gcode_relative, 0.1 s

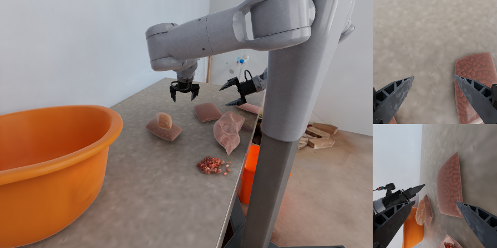R 351 -172 96, 69 58 -44, -33 -30 -90, 82. L 498 -28 75, 35 -25 -90, -57 -82 0, 83. Camera -205 701 486, 60 -64 -47, -73 -68 0

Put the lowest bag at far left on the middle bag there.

T1 G91 G1 X-0.6 Y0.7 Z-1.0 A0.1 B0.1 C-0.2 S82.1
T2 G91 G1 X0.4 Y-0.6 Z-0.6
